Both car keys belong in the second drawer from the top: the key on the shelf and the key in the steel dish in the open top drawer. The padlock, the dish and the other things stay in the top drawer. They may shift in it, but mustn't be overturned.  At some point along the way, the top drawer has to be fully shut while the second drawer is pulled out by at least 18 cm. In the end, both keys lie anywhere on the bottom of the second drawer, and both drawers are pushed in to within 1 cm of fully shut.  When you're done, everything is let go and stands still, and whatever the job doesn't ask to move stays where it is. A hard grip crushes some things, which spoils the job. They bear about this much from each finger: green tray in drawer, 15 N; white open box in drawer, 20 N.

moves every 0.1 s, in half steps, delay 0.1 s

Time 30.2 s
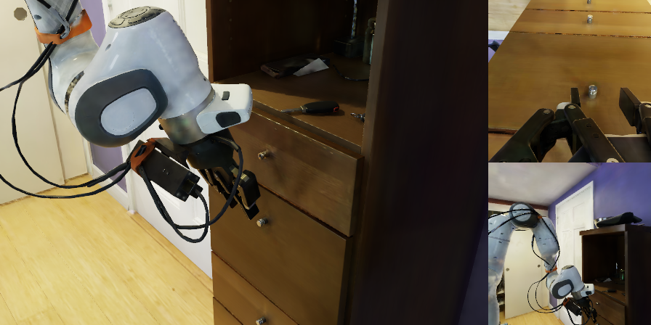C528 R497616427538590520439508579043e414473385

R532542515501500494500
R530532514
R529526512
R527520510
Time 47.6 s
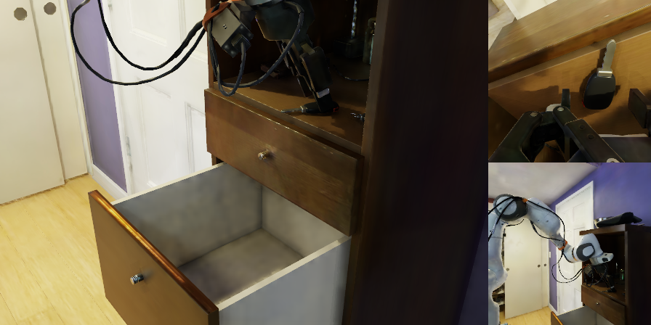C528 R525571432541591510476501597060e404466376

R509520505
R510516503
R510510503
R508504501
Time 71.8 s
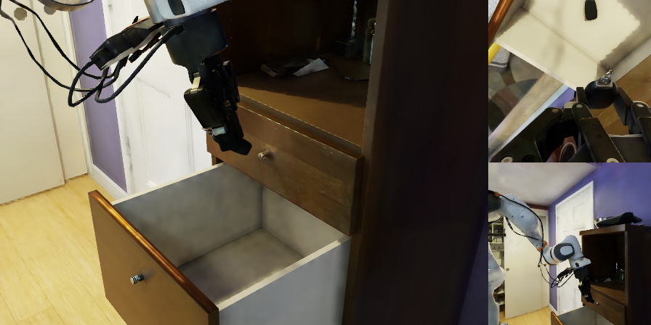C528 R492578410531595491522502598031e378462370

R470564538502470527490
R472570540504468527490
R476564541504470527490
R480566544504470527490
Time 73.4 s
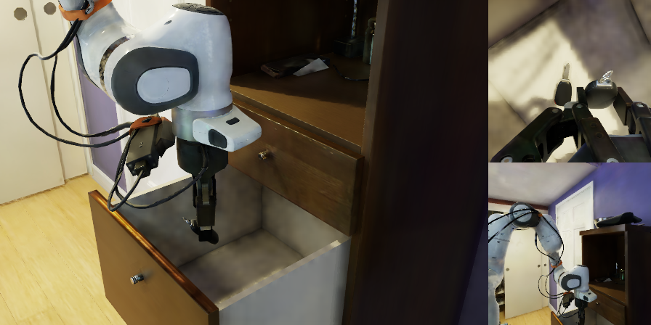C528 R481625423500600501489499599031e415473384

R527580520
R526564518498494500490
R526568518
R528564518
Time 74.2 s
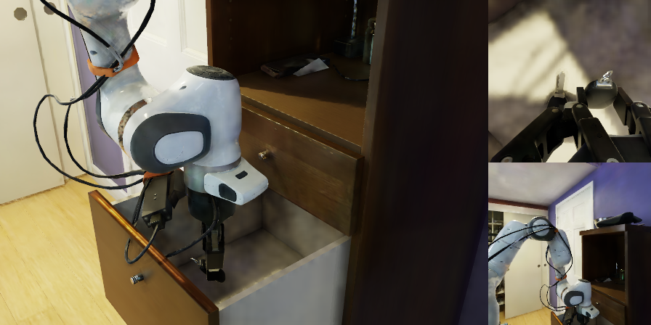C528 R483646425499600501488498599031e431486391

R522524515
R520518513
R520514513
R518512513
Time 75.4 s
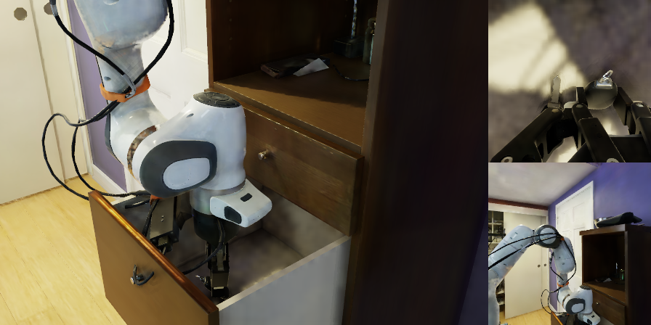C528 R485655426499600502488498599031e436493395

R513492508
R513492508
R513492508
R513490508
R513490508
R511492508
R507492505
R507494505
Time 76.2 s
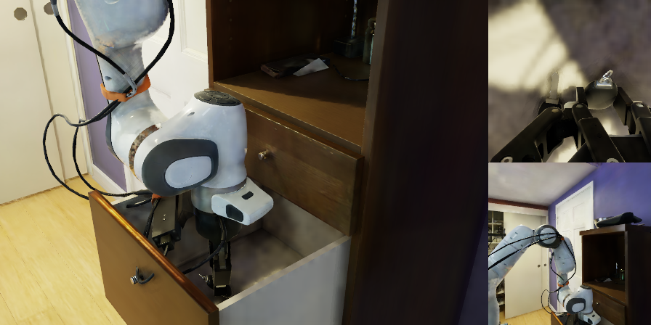C528 R486655426500600501487499599031e436493395

R506494503
R506494503
R506494503
R505494505
R505494505
R505494505
R504494503
R504494501
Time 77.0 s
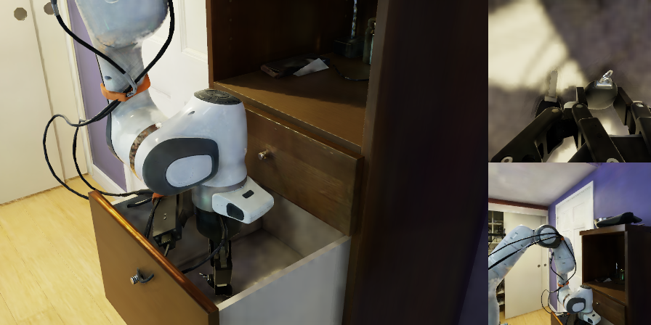C528 R486655427500600501487499599031e436494395

R502496500
R502496500
R502496500
R502496502
R502496502498500502516
R502496502498500502516
R502496500498500502516
R500496500498500502509
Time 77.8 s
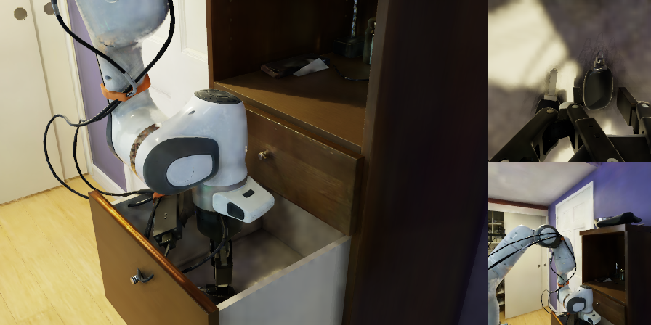C528 R486655427500600501487499599047e436494396

hold
hold
hold
hold
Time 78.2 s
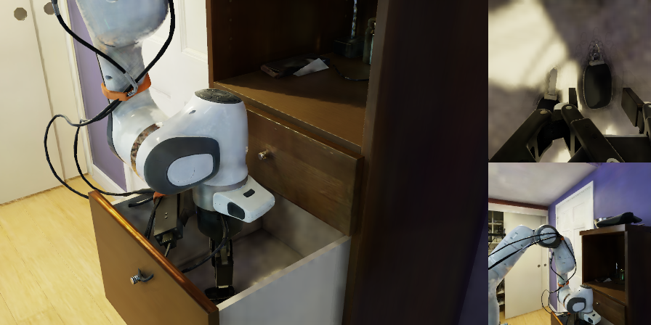C528 R486655427500600501487499599047e436494396

hold
hold
hold
R496472497500498500500
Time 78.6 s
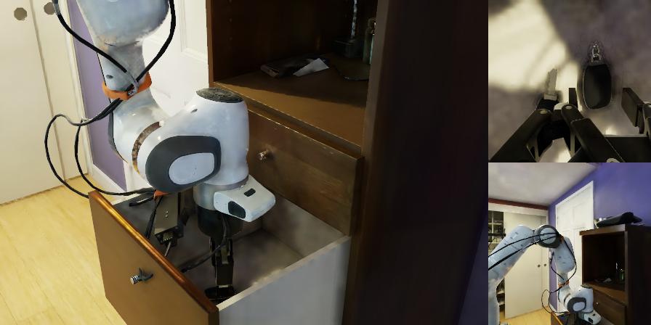C528 R486654427499600500487500599047e435493396

R495450495500496500500
R489406490500492500500
R482368485500488500500
R473340478500486500491
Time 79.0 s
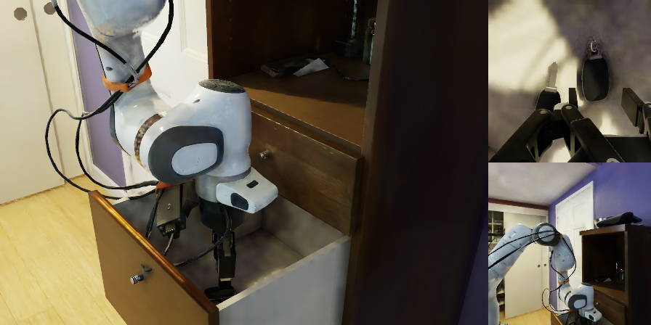C528 R487649427500600499486501599047e433490394

R463326473502484500491
R460322468502484500494
R457324464504484501500
R455330461504484501500
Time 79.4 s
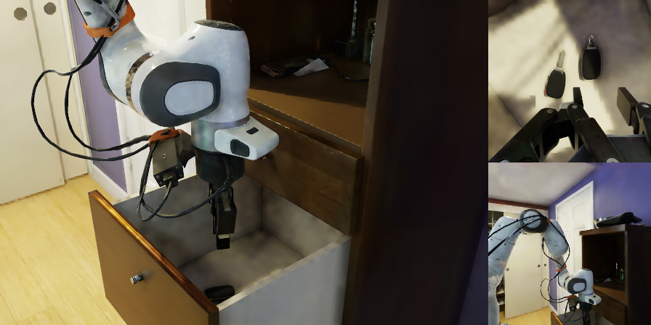C528 R486627426500600498480502598039e419476387

R453334461504482501500
R439374449504478501500
R428412439506474501500
R417446430506474501500
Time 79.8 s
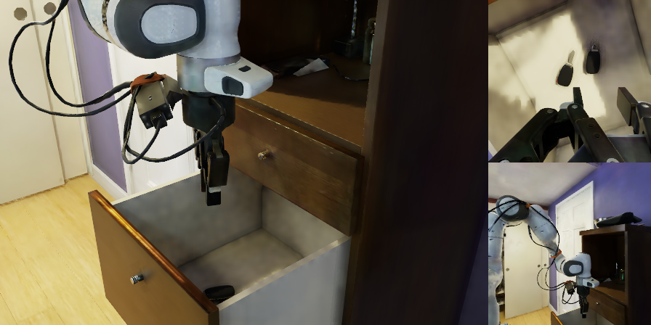C528 R481602420500600498470502595039e400466377

R414474423506472501500
R414488419504472501500
R416496420504472501500
R436496438506478499500
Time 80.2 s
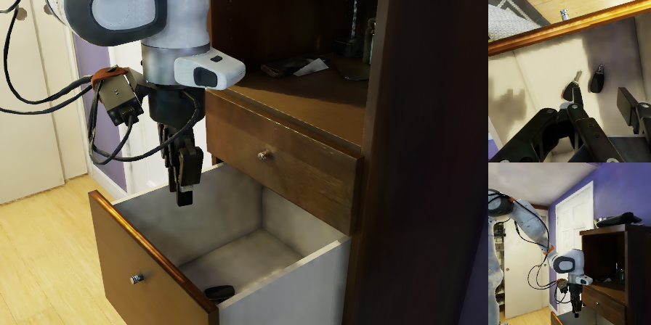C528 R472600411498600497460502591039e388463372

R438496441506478499500
R438494439507476497500
R431496430507474497500
R446496442507480497500
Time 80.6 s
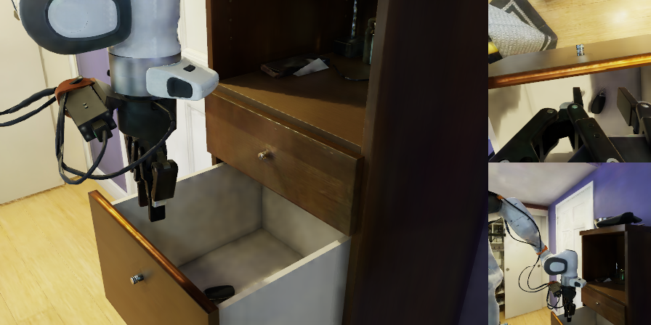C528 R463601402497600497450501587039e380462368

R451516447507482495500
R456538451505480493500
R460552452505480491500
R478572467506486489500
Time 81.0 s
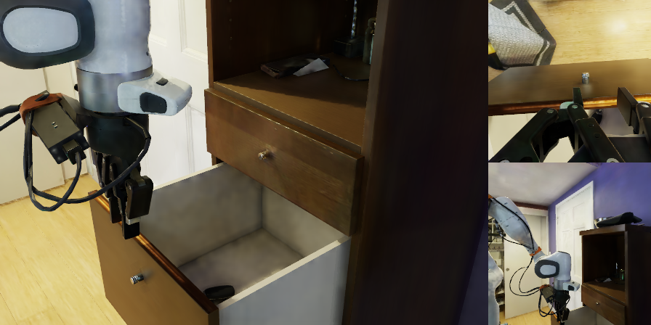C528 R454605394496600498442499581039e374462365

R497584481506490489500
R509572491503494490500
R529558506503494490500
R546540519504496488500
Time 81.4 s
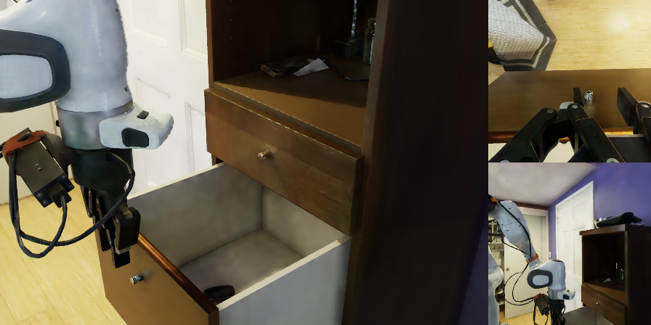C528 R452613393500600500440500580039e379462366

R568524536506496485500
R582514552506496485500
R590508563506496485500
R599506573508496483500
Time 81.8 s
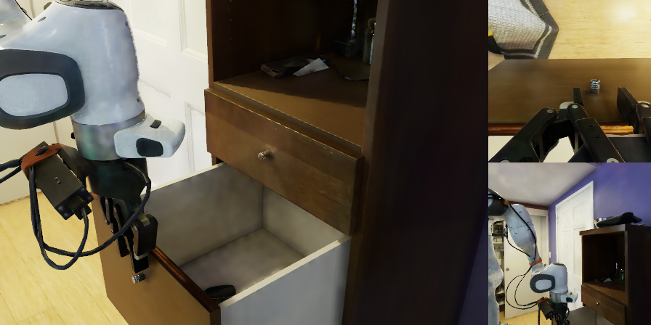C528 R458616396505600502439502580039e388462370

R595504570508498483500
R599504573509498481500
R599504575511500481500
R591502567508498483500
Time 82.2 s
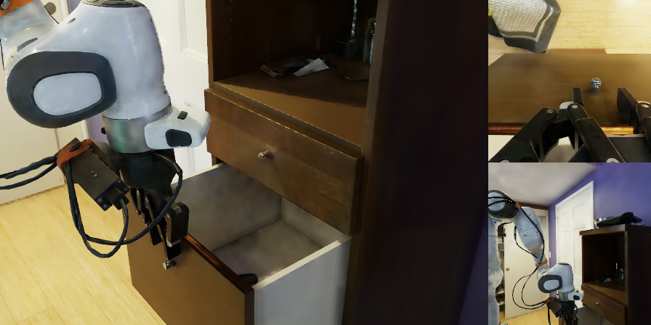C528 R469617404511599504439503579039e396464374

R593502570508498483500
R597502572508498483500
R589502567508498483500
R593502570511498479500
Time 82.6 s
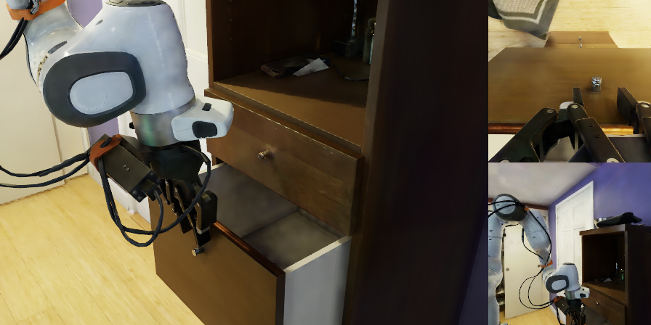C528 R481617413517598507439505579039e404467378

R597502572514498476500
R590502565514498476500
R588502563514496474500
R582502560514496476500
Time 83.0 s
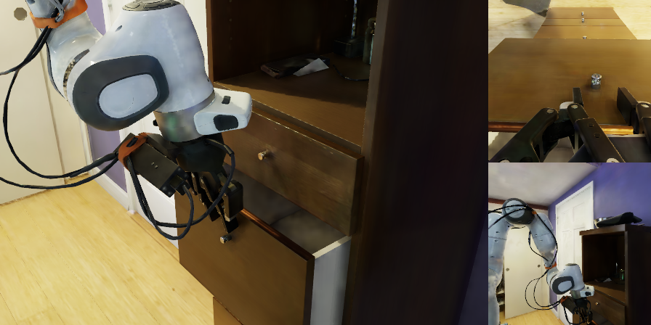C528 R490616420525596512439506579039e410470382

R577502555513496478500
R570502548511498479500
R555500538508498483500
R548500531508498485500
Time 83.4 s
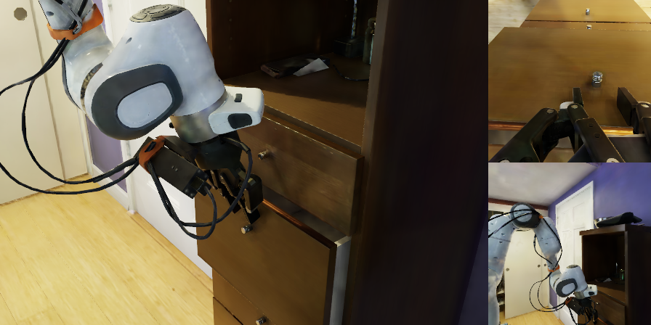C528 R498617427533593516439508579039e415473385

R540500528506498487500
R537500523506498487500
R535500523506500487500
R535500523508500489500
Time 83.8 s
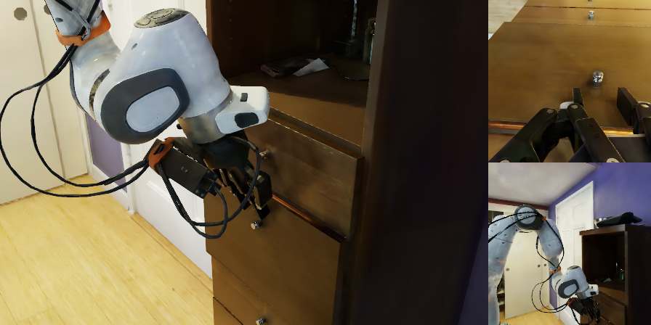C528 R502617430536591518439509579039e417475387

R535498523508500489500
R535498523506498489500
R532498519506498489500
R526498516505498491500
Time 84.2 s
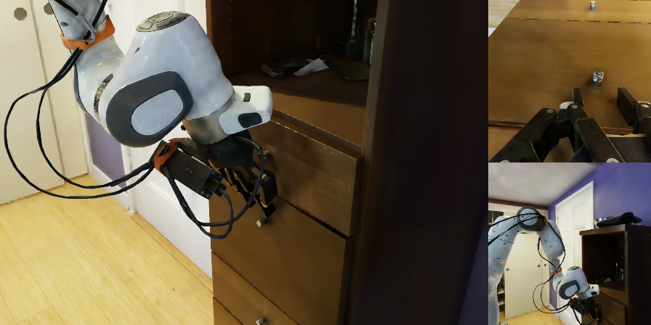C528 R504617431538590519439509579039e419476388

R526496516505498491500
R524496516505498491500
R524494516505498491500
R524494516505498491500
R524494516505500491500
R524494516505498491500
R524494516505498491500
R511490506503498492500
R499486494503500494500
R477472479500500498500
R459460464500500500500
R455456461
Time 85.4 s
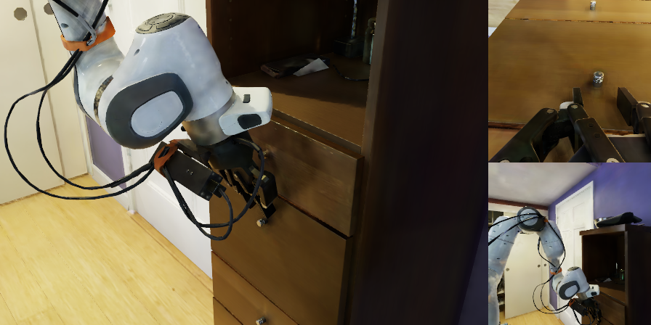C528 R503617431538590519439509579039e418475388

R444436454497500506540
R439420449495500507540
R442416451495500507540
R448418456495498505535
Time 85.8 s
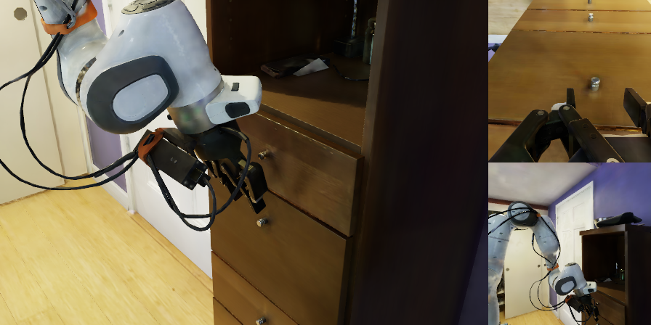C528 R497609426535592517440508579060e409470382

R458442466497498504525
R469466473498496502516
R480484481498498500507
R486494484
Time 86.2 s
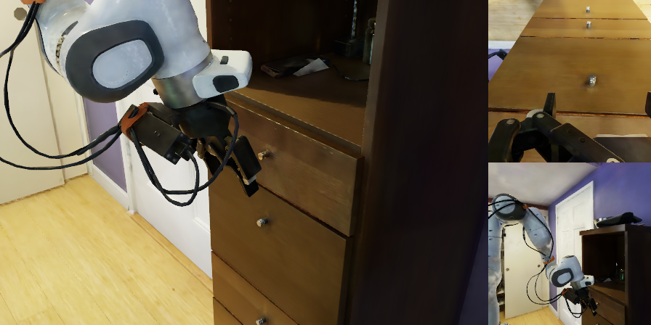C528 R493602423533593516440508579086e401466377

R492498487
R494496487
R496496487
R496496487
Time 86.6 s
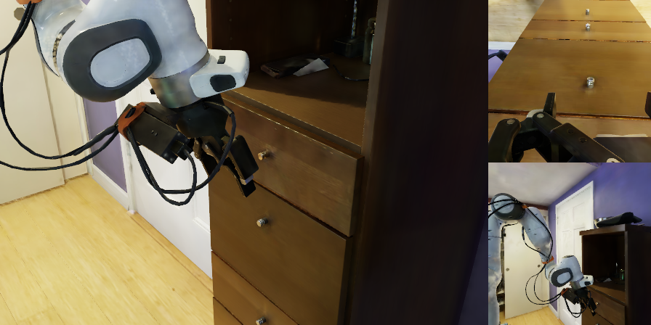C528 R492603423533593516439508579086e400465377

R496496485
R496496485
R498494486
R498494488
R498494488
R498494488
R498494488
R498494488
R498494488
R495494491
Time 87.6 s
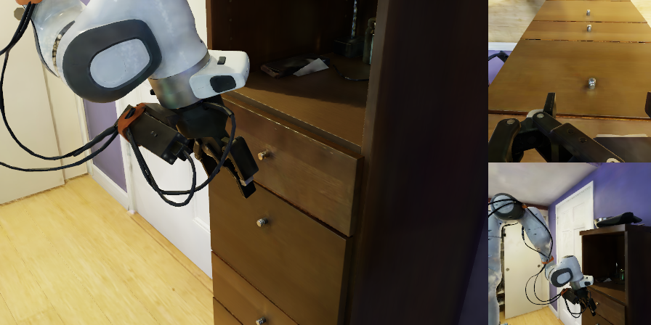C528 R493603422533593515440508579086e400465377

R496496497
R496496501
R497498504
R497498504
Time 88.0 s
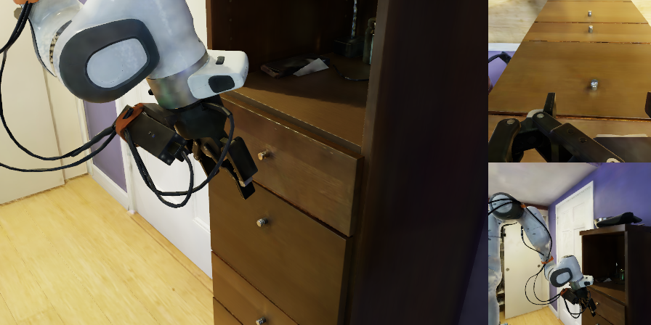C528 R492602421533593515440509579086e399465376

hold
hold
hold
hold
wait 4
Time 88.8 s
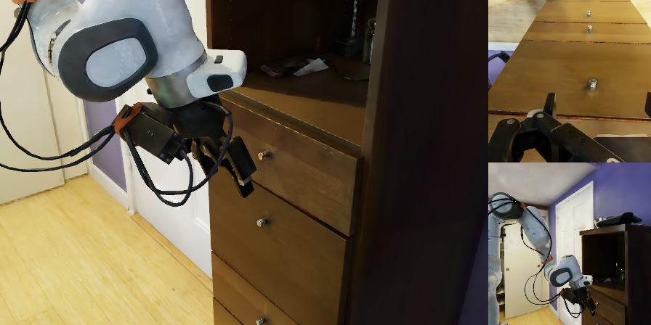C528 R492602422533593515439509579086e399465376

hold
hold
hold
hold
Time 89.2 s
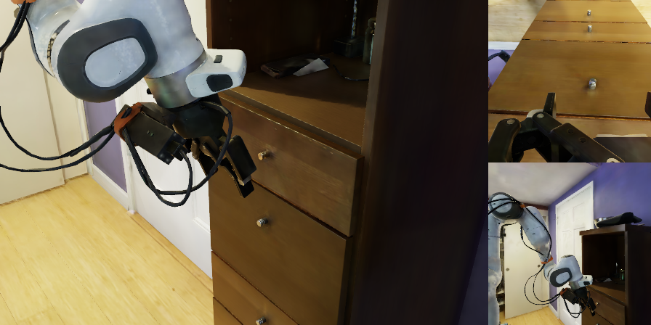C528 R492602422534593516439509579086e399465376

hold
hold
hold
hold
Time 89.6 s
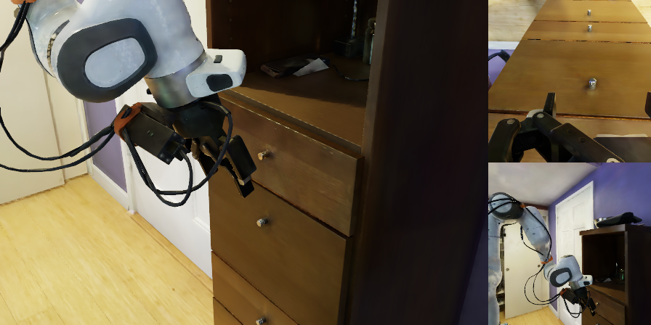C528 R492602422534593516439509579086e399465376

done
